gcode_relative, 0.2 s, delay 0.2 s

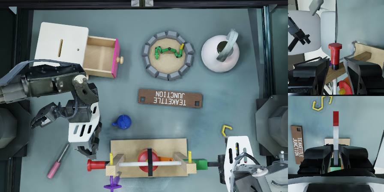R -93 -200 211, 1 -1 -100, -100 -2 -1, 8. L -63 123 203, -77 -1 -64, 64 2 -77, 23. Camera 2 -8 858, 12 0 -99, -1 -100 0

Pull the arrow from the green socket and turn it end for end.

T1 G91 G1 X-0.1 Y3.6 Z-0.1 A0.0 B0.0 C0.0 S0.0
T2 G91 G1 X0.0 Y0.0 Z0.0 A0.0 B0.0 C0.0 S24.1
